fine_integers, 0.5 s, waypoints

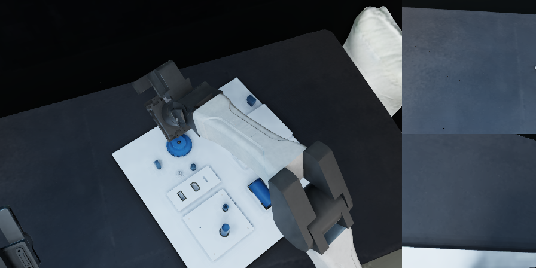R 531 -82 23, 51 15 -85, 30 -95 1, 29. L 330 251 208, 73 0 -69, 1 -100 1, 74. Camera 148 7 755, 42 -18 -89, -37 -93 1
53050,-8204,2318,-29108,-4482,-8425,2917,33031,25061,20799,28784,268,12364,7382

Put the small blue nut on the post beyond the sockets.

49128,-8944,7146,-29373,-4677,-7611,3038,33032,25037,20800,28774,256,12358,7383
